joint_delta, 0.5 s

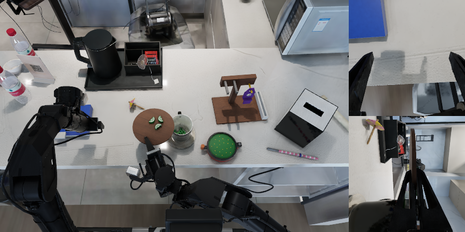R joints 65 142 -67 -76 -42 -91, 336 126 128, 92 40 -3, 4 -2 100, 4. L joints 3 113 -83 39 -3 2, 393 340 118, 33 -4 -94, 0 -100 4, 86. Camera 2 28 918, 48 1 -88, 1 -100 0

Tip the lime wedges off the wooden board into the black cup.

R513494487487436498496 L500500500500500500499
